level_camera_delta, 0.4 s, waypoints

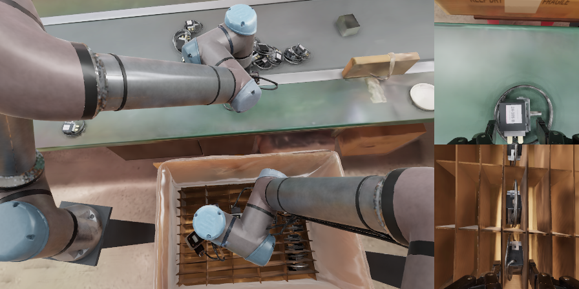R -50 858 23, 0 100 0, 10 0 -100, 37. L 29 702 472, -1 100 0, -99 -1 -12, 52. Camera 737, -6 93 36, 100 6 0

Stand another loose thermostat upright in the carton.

R500488500500501500498 L501505500500499502460
